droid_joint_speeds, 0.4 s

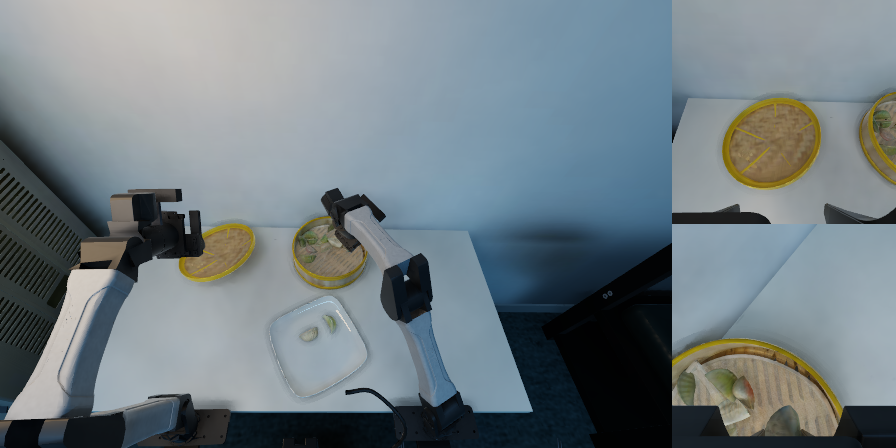R joints 27 139 133 -71 28 77, 476 -107 105, 38 -34 -86, -78 -61 -11, 29. L joints 1 75 83 -50 0 0, 336 303 299, 75 1 -67, 2 -100 1, 74. Camera -78 -30 893, 63 -4 -77, -2 -100 3

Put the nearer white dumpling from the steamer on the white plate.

[0.00, -0.01, 0.00, 0.00, 0.00, -0.02, 0.69, 0.00, 0.00, 0.00, 0.00, 0.00, 0.00, 0.00]
